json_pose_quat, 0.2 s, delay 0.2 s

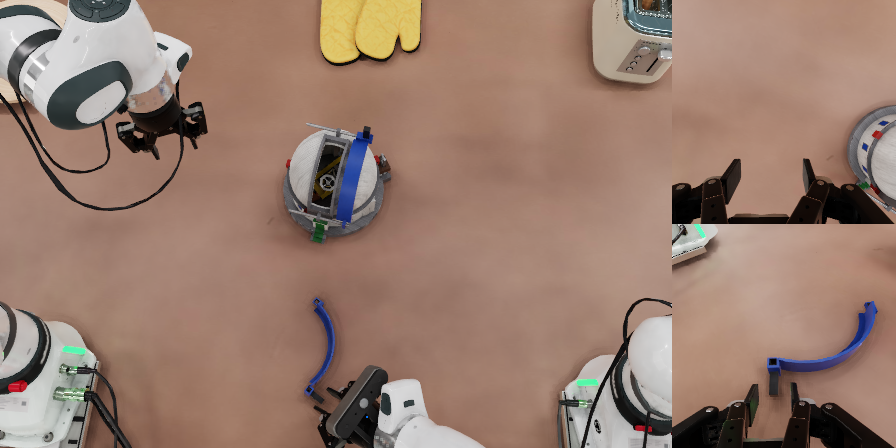R -50 -3 32, 32 61 -73, 83 -55 -9, 36. L 345 287 223, 2 1 -100, 35 -93 0, 65. Camera -143 -27 1090, 38 3 -92, 6 -100 0
{"right": {"position": [-0.050, -0.003, 0.032], "rotation": [0.211, -0.826, -0.426, -0.303], "gripper": 0.036}, "left": {"position": [0.345, 0.287, 0.223], "rotation": [0.002, -0.984, -0.180, -0.011], "gripper": 0.065}}

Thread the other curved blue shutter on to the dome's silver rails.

{"right": {"position": [-0.047, 0.008, 0.023], "rotation": [0.211, -0.822, -0.425, -0.315], "gripper": 0.000}, "left": {"position": [0.344, 0.287, 0.223]}}
